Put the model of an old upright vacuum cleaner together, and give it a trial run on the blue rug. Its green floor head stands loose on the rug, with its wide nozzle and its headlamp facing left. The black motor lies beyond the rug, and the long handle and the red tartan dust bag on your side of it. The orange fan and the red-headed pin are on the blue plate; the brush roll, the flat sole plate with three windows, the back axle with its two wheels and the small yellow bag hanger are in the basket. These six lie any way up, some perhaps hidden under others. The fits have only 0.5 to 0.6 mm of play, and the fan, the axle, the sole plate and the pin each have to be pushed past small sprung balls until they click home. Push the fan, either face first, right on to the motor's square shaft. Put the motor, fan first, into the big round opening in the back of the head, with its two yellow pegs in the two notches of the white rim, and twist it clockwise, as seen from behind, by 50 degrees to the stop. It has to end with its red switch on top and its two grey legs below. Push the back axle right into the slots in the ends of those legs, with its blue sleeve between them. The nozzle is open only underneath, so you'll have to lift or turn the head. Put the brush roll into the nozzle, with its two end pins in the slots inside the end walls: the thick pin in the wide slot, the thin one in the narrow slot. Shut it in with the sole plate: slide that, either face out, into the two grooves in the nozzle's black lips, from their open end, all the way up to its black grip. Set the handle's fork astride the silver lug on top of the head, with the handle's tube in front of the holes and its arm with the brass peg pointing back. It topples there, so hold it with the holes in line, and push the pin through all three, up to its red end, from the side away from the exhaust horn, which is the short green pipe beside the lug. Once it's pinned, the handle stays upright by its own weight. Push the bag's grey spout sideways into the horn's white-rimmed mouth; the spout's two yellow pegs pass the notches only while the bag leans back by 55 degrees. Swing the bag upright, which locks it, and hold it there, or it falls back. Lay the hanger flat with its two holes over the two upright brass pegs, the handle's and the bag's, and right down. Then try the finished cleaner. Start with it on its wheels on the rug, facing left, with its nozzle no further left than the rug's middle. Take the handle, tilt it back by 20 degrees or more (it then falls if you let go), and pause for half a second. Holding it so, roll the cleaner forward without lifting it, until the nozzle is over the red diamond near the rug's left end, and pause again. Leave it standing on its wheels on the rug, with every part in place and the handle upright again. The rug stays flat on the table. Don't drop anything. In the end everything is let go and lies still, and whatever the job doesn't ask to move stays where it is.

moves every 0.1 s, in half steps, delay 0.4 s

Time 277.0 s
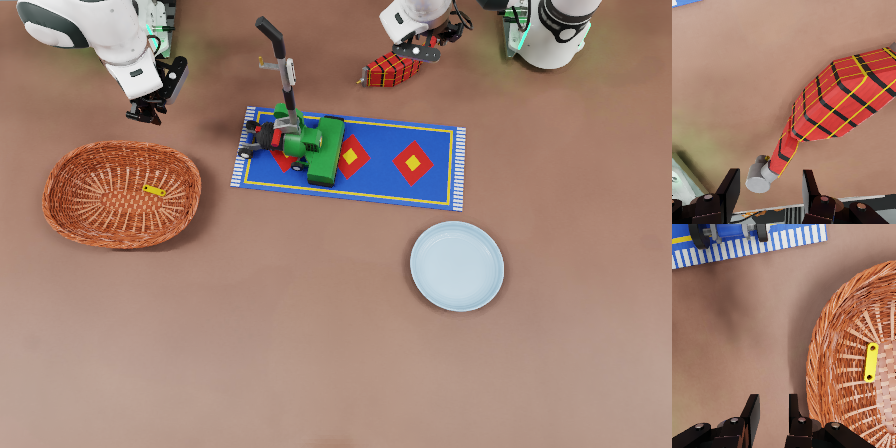C570 R399728393495600499473497404027e296634438 L550723442521591537407506537051e619590467

R485498418494504472500 L480472512498544512500
R485496418493504474500 L480472512500544513500
R486498419493502474500 L477472512501542511500
R497492433495502478500e477570509 L472472506498532512500
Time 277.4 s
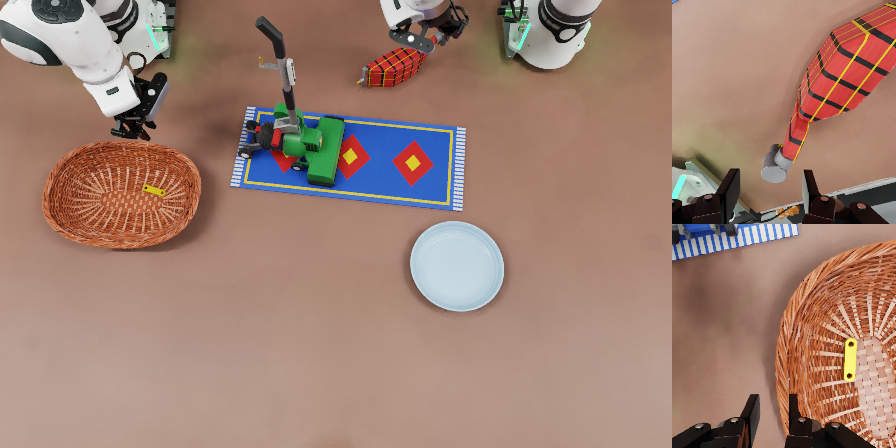C570 R393732385503600498471499404027e291640445 L554722446527590533416505554051e620590470

R501490439495502478500 L469472503498528512500
R506488443494502479500 L466472501500528513500
R504488444494502479500 L466472501501526511500
R505490447494502482500 L463472501501524511500
